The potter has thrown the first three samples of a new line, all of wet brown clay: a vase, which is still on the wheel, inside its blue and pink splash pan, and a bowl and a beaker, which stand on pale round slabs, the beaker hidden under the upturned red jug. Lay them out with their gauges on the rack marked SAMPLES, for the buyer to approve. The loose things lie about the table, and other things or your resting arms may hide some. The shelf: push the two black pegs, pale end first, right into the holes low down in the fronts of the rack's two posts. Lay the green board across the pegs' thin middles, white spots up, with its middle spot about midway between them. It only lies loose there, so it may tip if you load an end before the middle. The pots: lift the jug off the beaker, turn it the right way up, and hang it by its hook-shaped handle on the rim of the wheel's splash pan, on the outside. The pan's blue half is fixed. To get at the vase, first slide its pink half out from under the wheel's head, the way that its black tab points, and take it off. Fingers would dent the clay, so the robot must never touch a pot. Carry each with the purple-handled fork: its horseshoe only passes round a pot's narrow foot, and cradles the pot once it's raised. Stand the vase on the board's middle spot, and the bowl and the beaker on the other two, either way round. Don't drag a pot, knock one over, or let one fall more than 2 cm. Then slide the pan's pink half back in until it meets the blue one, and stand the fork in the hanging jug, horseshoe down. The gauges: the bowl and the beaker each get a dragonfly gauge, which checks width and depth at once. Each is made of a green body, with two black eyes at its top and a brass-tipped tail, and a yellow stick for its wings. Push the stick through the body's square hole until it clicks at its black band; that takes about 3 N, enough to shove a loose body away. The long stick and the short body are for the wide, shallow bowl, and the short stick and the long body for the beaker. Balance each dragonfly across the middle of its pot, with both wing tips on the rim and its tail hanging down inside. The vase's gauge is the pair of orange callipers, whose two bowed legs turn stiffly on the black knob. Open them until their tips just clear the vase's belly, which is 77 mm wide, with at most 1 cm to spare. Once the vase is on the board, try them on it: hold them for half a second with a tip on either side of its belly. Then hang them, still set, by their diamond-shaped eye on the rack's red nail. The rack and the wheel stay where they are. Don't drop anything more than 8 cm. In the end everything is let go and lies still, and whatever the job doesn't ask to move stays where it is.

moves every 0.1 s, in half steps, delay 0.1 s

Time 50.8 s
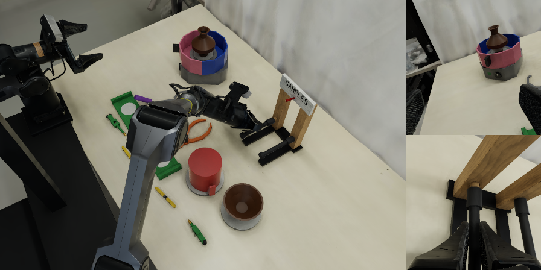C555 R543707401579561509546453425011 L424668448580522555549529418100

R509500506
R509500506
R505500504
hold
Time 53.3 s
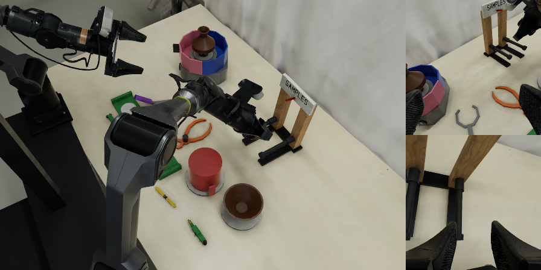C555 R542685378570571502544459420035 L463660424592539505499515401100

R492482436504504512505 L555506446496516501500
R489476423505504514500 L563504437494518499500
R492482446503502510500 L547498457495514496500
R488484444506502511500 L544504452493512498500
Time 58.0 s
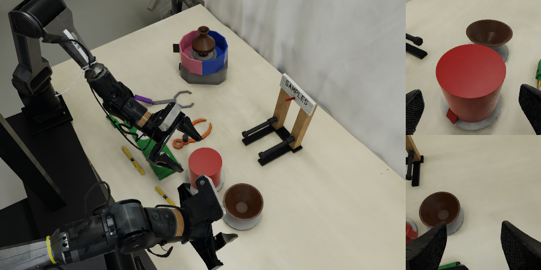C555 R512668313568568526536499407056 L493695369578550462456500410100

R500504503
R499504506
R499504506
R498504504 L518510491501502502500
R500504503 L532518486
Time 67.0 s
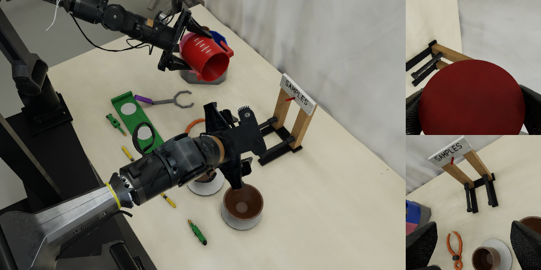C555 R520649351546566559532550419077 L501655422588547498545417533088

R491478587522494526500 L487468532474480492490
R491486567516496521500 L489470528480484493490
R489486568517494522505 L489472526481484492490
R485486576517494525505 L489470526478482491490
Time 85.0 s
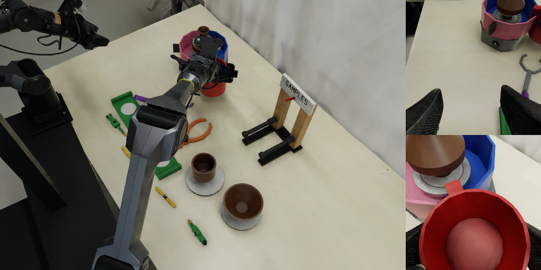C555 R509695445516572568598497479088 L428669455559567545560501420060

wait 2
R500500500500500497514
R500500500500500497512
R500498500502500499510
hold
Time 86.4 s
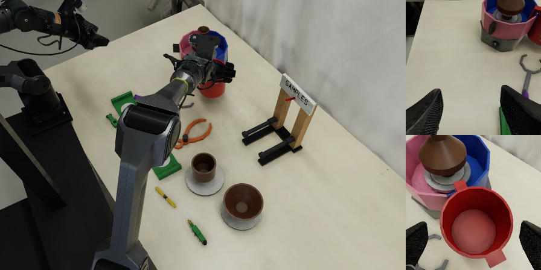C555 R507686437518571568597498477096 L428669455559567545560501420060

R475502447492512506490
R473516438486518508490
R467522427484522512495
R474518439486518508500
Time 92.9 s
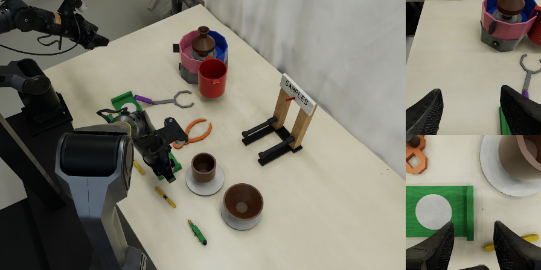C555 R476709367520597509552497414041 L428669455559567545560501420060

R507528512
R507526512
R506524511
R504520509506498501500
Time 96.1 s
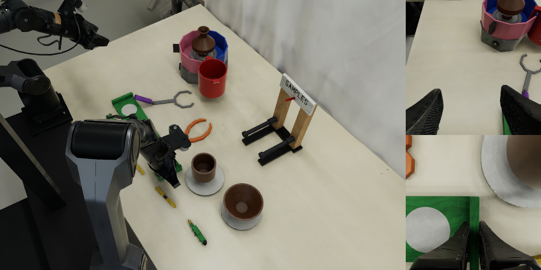C555 R478717368520597510552498414009 L428669455559567546560501420060

R495488506
R495488506
R495488506
R495488506
R496490505
R496494505
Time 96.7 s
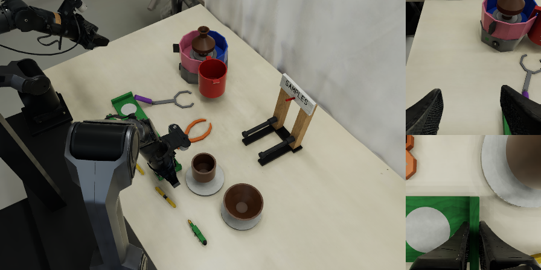C555 R478716368520597511552498415009 L428669455559567546560501420060

R498496504
R498498504
R498498504
R500498503
R500498503
R500498503
R500498503
R500498503
R500498503
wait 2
R494488492497500500491
R487478480494500499491
R475462474
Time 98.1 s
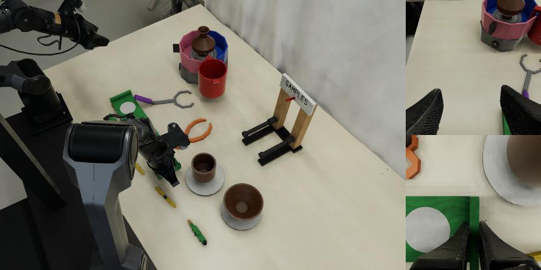C555 R477715368520597511552499415009 L428669455559567546560501420060

R467454470497502500491
R477422480502504499491
R493392490505504496491
R539386495508510497491
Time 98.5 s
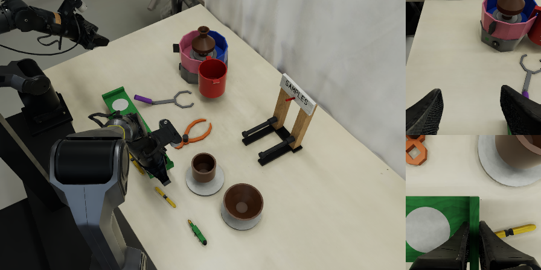C555 R473704365521597511551498414009 L428669455559567546560501420060

R576394500510512497491
R593432497506512501491
R595462496501508504491
R590482497496504508491
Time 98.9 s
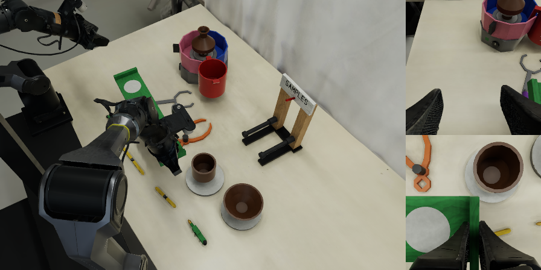C555 R484689364522597513546501411009 L428669455559567546560501420060

R590490497497500510491
R590498497499500508491
R589502495499500508491
R562502498499500506491
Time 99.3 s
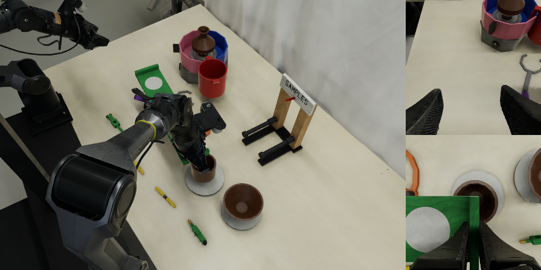C555 R499687363518598512544503410009 L428669455559567546560501420060

R562502496501500504491
R571504491502500506491
R586504488502502506491
R564502492
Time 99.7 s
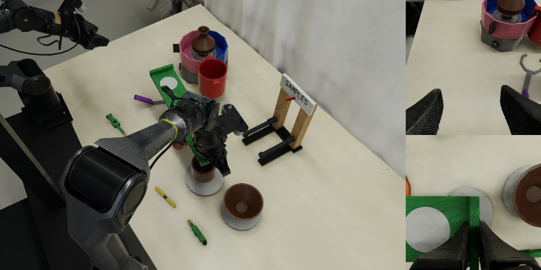C555 R510687362515598513544505410009 L428669455559567546560501420060

R564502489
R571502484504502502491
R584502479
R565502486
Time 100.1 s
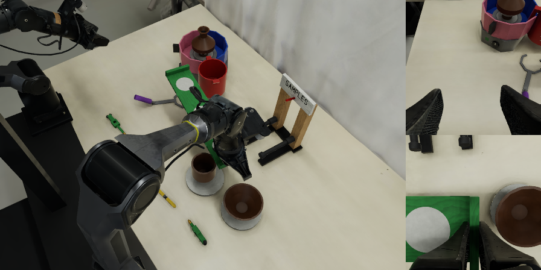C555 R521687359513598514543507410009 L428669455559567546560501420060

R565502486
R571502481
R583502474500502500491
R563502480
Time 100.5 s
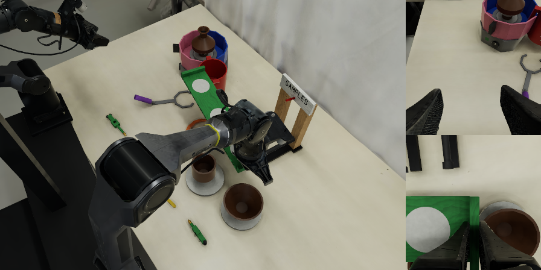C555 R532687356513598515543508410009 L428669455559567546560501420060

R561504481
R570506480
R585506476500500500491
R564506482
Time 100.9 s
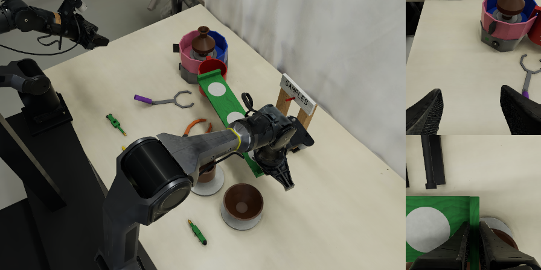C555 R543687353514598515543507410009 L428669455559567546560501420060

R564512484498498497491
R570516490495496496491
R584520489493496498491
R568518486493496498491
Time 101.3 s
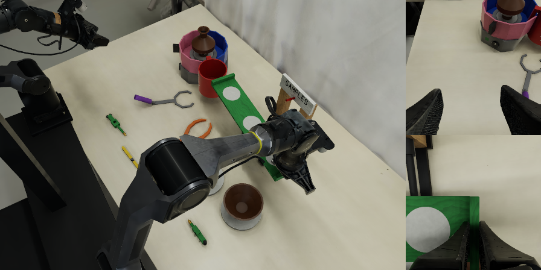C555 R554688352515598514545506411009 L428669455559567546560501420060

R554524502493494498491
R545528513495494496491
R540530520495492496491
R534526519495494496491
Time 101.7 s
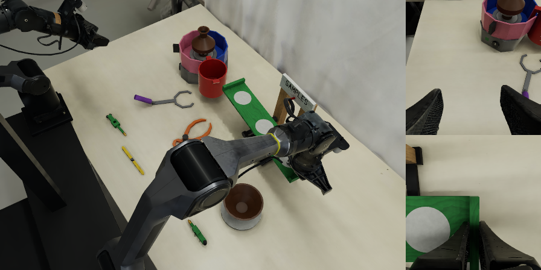C555 R563692353516598513547504412009 L428669455559567546560501420060

R530522517495494496491
R518514511496496498491
R512516506
R508518504
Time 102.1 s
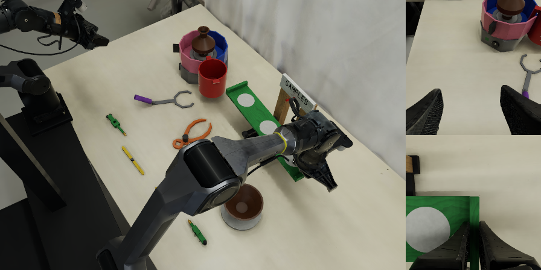C555 R566695355517598512549502413009 L428669455559567546560501420060

R508520504499498498491
R508520504
R509520506
R509524506
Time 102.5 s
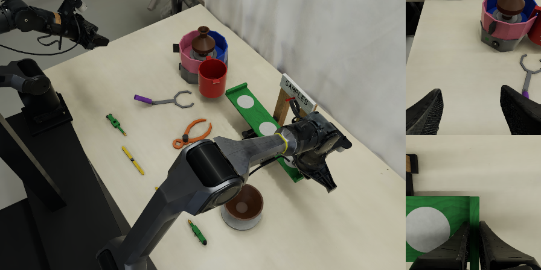C555 R567697356517598512549502413009 L428669455559567546560501420060

R507520502
R506516501
R506512501
R506510501
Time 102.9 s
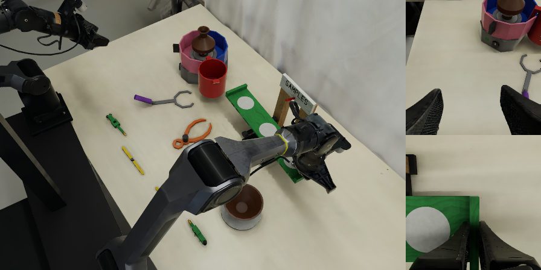C555 R567699356517598512549502413009 L428669455559567546560501420060

R506510501
R506508501
R506510501
R506510501
R506508501
R506508501
R506508501
R506508501
R506508501
R506506501
R503504500
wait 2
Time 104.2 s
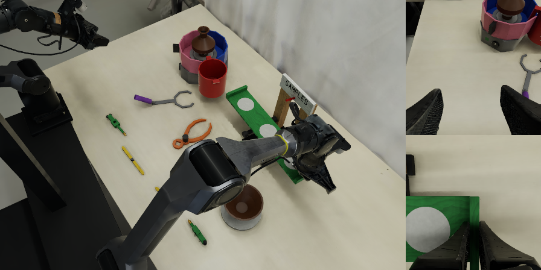C555 R567700356517598512549502413009 L428669455559567546560501420060

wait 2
R500508500500498497491
R500514500
R500516500
R501514502502498496491
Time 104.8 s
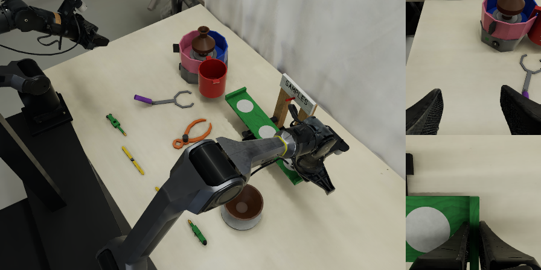C555 R567702356518598512550501413009 L428669455559567546560501420060

R501516502
R501512502
R501508502
R500508500
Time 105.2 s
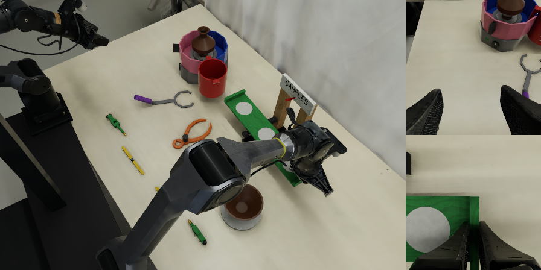C555 R567704356519597513551501414009 L428669455559567546560501420060

R500508500
R500506500
hold
hold
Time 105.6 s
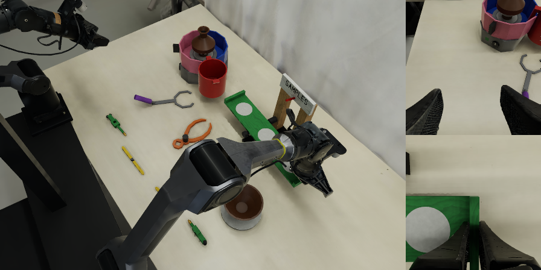C555 R567705356519597513551501414009 L428669455559567546560501420060

hold
R500502500500500500516 L523492507496510508500
R500500500500500500516 L546484515494518515500
R497478492500502500511 L568482524494530522492
R491458484500504503500 L576486528493534523493
R481434474500504500500 L573498527493536523493
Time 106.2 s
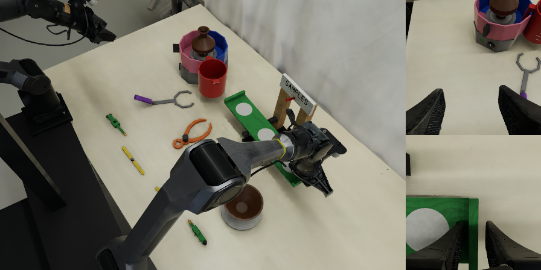C555 R568704356520597513551501414024 L435666458558572538552504415055

R470420467 L568504526493532520495
R466420465502506499500 L561508524493530518500
R466424458502508496506 L560512522492530513495
R467428453504508492506 L561516524493530510495
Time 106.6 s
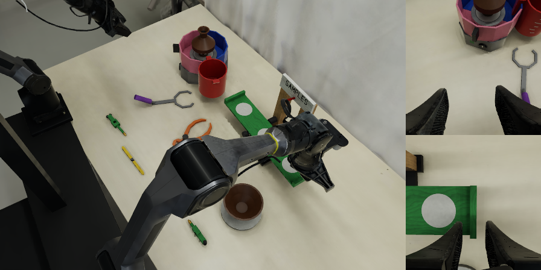C555 R564691354523596514550501414025 L446668463554580526535506407048

R467428450506510488500 L564518524493530510500
R463432448506510485506 L565524526493530508495
R460434447508510484505 L563530527492532506495
R457438447506508485500 L563532527492532506500
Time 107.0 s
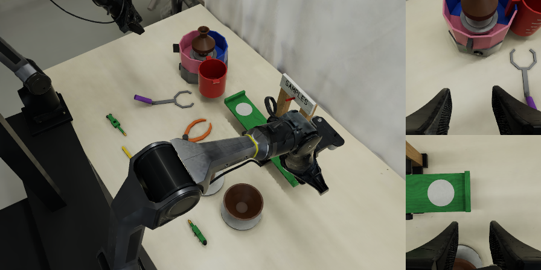C555 R557679347529594517548501412033 L456671468553584515520505402041

R473458461504506489500 L545522516494522505500
R469464459504506489506 L542528513494522502500
R459466453505508486506 L546536515494524502500
R448460444506508485500 L554544519494528502500
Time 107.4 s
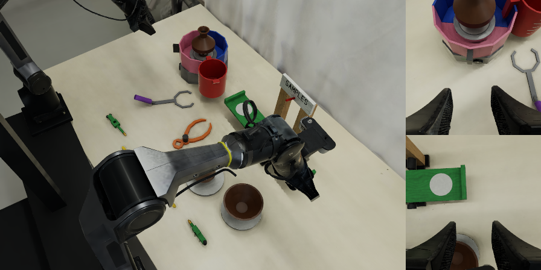C555 R551672341536591519546501411038 L464676472552585506507503400040

R464468459506506488500 L538532511494520502500
R461474459506506488505 L527528502496514501500
R453478455506508485505 L522526496496510501500
R440476448508508484500 L525532493497508500500
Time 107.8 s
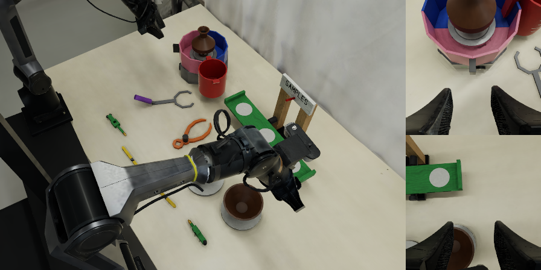C555 R543666334543588522543501410043 L470682475551586500497501400040

R460482460506506488500 L520522497497506500500
R457488460506508488506 L518512497
R449494456506508485506 L512504496
R436496448507508482500 L511500494
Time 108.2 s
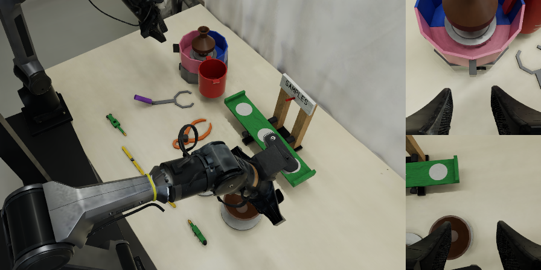C555 R534664328550583524541501409048 L471685475551586498495501400040

R457498463505506486500 L511500494
R458506464505506486507 L511500494
R453512465508506487507 L509500496
R451514462508508487500 L509500496
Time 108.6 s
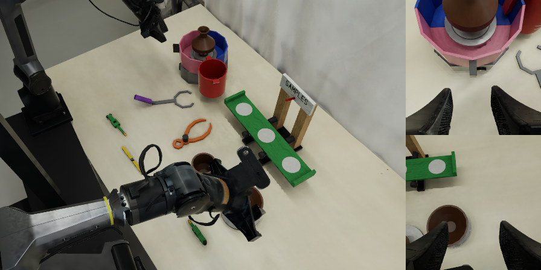C555 R525664322558578525539501408054 L471685475551586498495501400040

R456514468506506488500 L509500496
R473508478506504491500 L509500496
R480508483504504492500 L509500496
R482510483502504493500 L508500494
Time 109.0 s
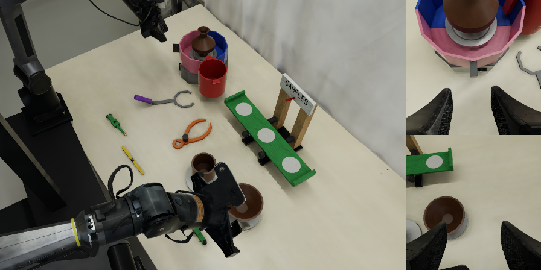C555 R518666317563573526538501407056 L472685475551586498495501400040

R482510486502504493500 L505500494
R484510489502502493500 L501500494
R487508490501502494500 L499502496
R489508488 L499502496
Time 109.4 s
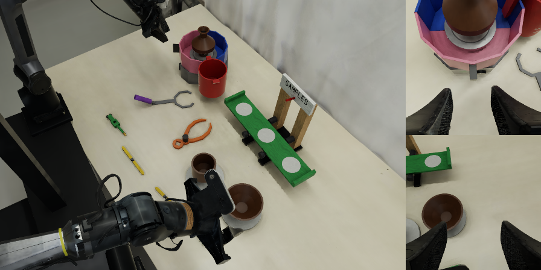C555 R515668315566571526536501407056 L473685475551586498494501400040

R489508488501502494500 L499502496
R487506490501502494500 L499502496
R492506493 L499502496
R496502495 L499502496
